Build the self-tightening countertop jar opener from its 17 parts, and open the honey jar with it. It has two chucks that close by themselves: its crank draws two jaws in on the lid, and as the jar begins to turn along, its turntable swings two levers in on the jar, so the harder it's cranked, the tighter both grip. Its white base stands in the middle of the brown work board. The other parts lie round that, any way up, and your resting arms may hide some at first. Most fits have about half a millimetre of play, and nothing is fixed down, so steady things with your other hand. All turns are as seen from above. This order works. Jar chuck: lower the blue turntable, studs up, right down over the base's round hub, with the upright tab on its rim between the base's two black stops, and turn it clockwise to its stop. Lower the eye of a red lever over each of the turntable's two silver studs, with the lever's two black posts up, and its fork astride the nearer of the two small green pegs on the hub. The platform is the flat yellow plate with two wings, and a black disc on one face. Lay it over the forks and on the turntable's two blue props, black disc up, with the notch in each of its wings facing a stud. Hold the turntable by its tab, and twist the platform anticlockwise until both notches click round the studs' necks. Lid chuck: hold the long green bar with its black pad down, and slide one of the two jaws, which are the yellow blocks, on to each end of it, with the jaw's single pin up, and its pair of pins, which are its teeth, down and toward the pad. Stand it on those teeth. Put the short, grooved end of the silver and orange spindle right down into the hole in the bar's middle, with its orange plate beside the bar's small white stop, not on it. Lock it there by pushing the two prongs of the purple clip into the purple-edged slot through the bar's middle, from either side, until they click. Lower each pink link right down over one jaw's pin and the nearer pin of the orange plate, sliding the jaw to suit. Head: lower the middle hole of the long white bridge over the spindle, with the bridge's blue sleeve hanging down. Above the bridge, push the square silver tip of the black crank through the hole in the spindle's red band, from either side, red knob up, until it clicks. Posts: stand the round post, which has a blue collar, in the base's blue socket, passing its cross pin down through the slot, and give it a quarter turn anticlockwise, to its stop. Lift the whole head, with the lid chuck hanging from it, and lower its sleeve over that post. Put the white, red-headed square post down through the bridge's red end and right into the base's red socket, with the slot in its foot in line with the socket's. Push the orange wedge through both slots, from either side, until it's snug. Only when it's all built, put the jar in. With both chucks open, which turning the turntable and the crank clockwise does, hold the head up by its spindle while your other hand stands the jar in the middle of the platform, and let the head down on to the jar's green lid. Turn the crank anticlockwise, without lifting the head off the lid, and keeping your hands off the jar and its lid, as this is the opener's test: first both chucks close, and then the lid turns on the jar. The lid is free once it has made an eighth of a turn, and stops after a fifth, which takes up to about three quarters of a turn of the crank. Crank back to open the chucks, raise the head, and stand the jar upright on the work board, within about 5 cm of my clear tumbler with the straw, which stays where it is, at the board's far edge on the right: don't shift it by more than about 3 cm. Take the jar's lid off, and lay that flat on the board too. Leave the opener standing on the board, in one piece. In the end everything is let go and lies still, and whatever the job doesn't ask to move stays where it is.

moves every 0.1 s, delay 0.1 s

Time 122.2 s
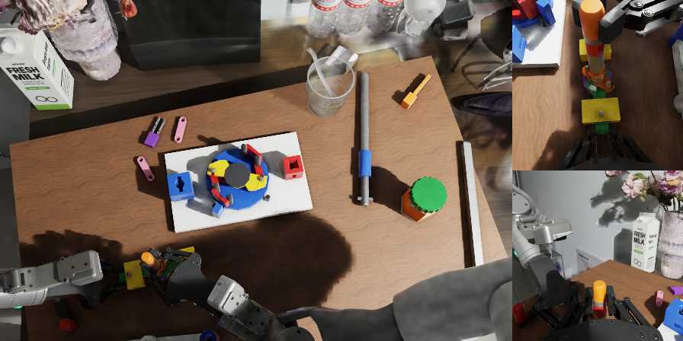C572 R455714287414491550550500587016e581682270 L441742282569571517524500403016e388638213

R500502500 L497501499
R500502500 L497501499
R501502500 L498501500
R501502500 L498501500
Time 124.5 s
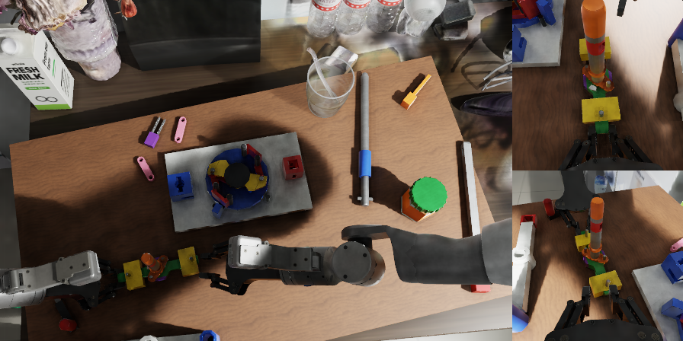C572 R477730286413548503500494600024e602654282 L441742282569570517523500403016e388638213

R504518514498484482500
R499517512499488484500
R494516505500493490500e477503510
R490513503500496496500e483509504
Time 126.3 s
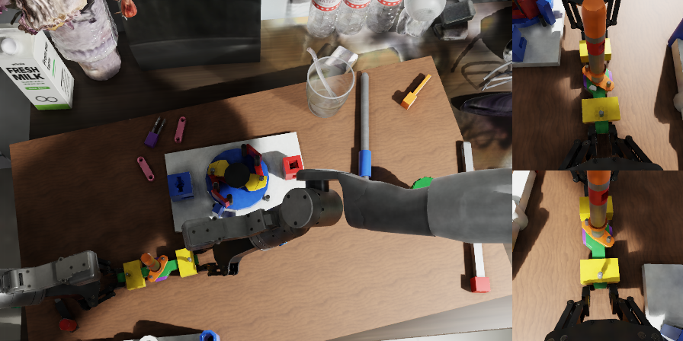C572 R473741290431571482475499597024e586652290 L441742282569570517524500403016e388638213

R495500499
R497500500
hold
hold
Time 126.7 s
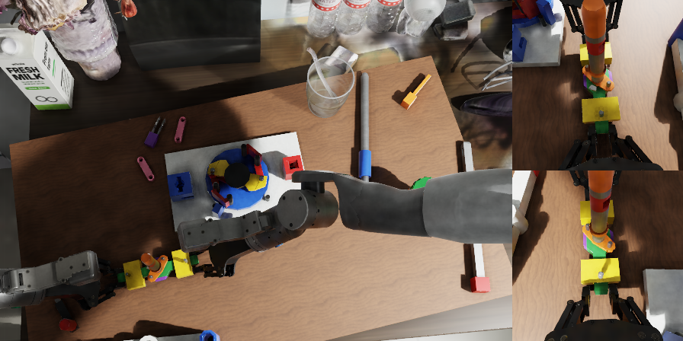C572 R472741289431570482475500597024e585652290 L441742282569570517524500403016e388638213

hold
L500500500500499501514
L500500500500499501510
L502498499500501499506
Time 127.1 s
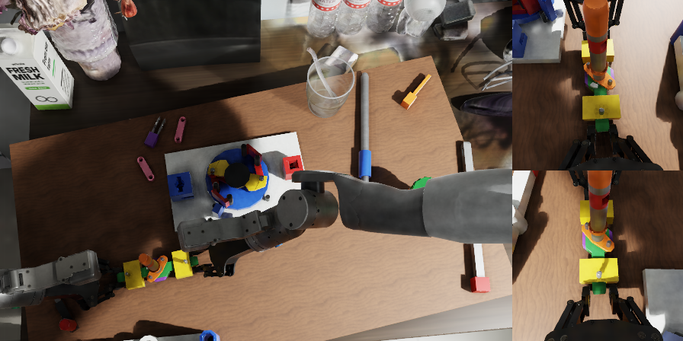C572 R472741289431570483475500597024e585652290 L440743282568571517525500403022e388638213

L503498500
L501499501
hold
R501493501 L496494499
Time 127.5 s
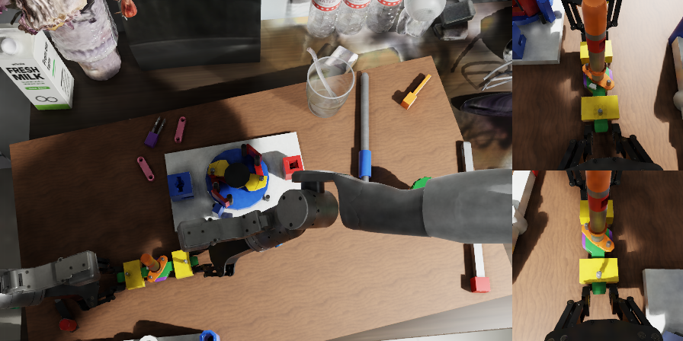C572 R472741289431570483475500597024e585652290 L440742282569571517524500403025e388638213

R503486501 L490488498
R510474503500500500533 L484483500502503504500
R516467504500500500533 L482480502504507507500
R533471511501500501523 L492479515507514512500
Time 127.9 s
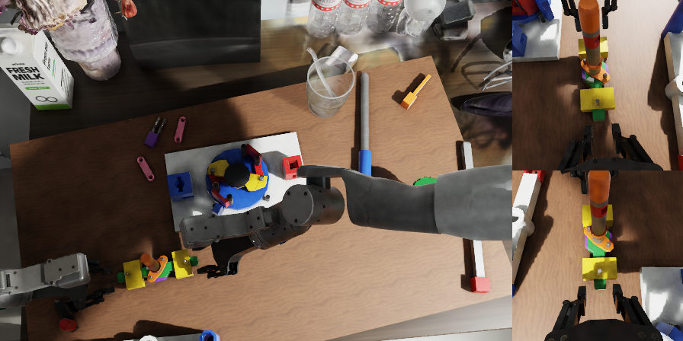C572 R474735290432571482475500597042e589648290 L436738280566573515520501402025e387636211

R548478516501500501506 L499482525509519517500
R558490519e545490478 L511483534510522518500
R558495518e540495475 L513486537509522518500
R549499515 L517489538509523518500
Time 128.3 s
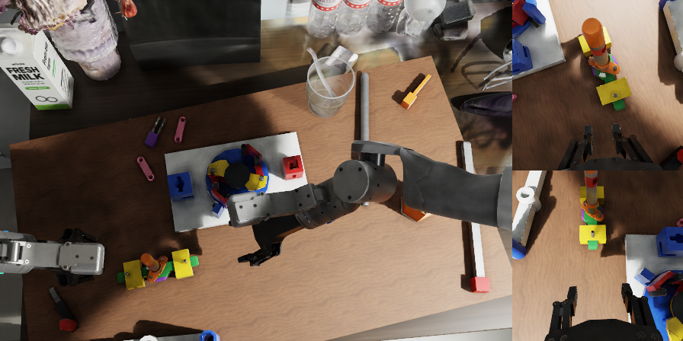C572 R493727297431570482475499597056e604642285 L435732290549587507491513401025e389631218

R541501513 L516491540509522519500
R530502510 L516493540509522519500e522496541
R523502508 L517493541509522519500e526498540
R512500504 L519496540509521518500
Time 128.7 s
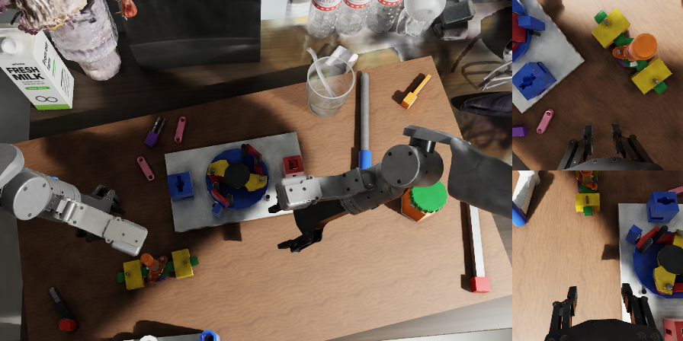C572 R507728302431570483475500597056e613640279 L440729307524597506456517412025e396628235

R506501502 L518498540509522519500
L515502538509522520500
L514505536508522519500
L510510527506518516500
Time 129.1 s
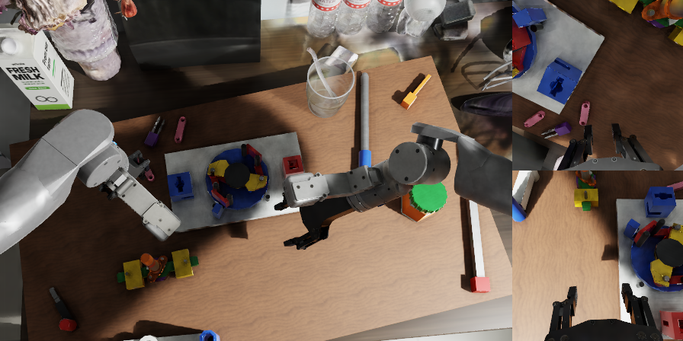C572 R509728302431570483476499597056e614640278 L445729323499599515426510433025e409627250

L505513520506514514500
L500517510503509508500
L499518505501504503500
L496511502
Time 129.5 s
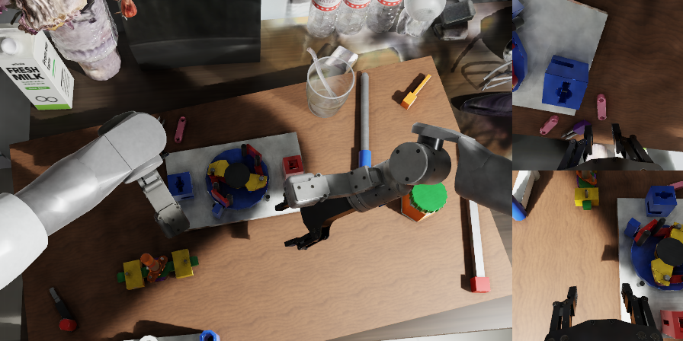C572 R510728302431570483475499597056e614639278 L447734331487597523415501448025e417628258

L499505499
hold
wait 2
L498507502
L498513504
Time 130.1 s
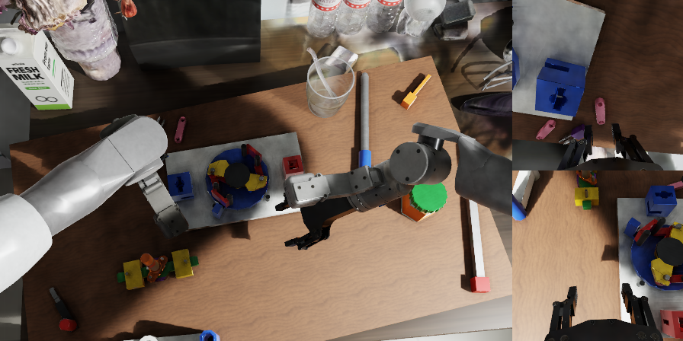C572 R510728302431570483475499597056e614639278 L447736331487596523415501448025e418629258

L498513502
L498510502
L498508502
L499508502
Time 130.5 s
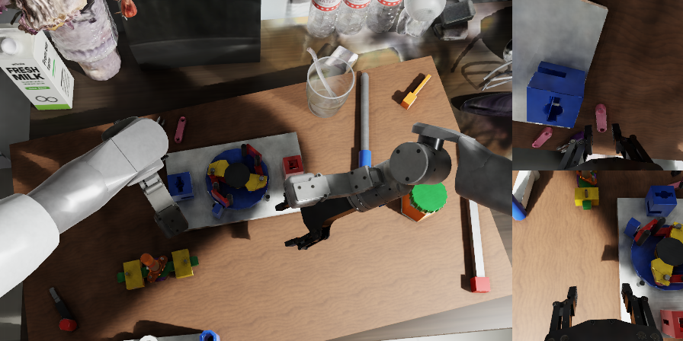C572 R510728302431570483475499597056e614639278 L446741332487596523415501448025e420632259

L499508501
L499507501
L498507501
L499506501
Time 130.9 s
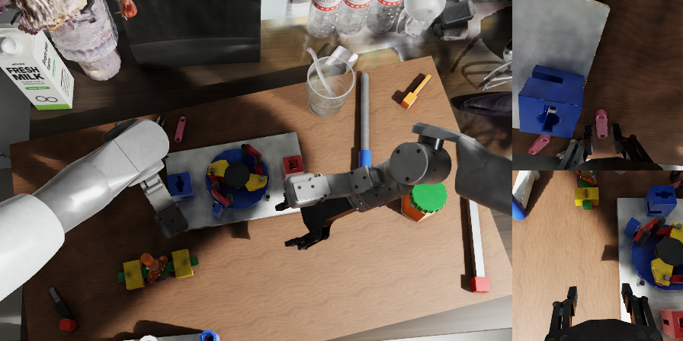C572 R510728302431570483475499597056e614639278 L446743333487596523415501448025e421634260

L499503500499500500480
L500501500499500500480
L500500500500500500490
L500500500500500500494
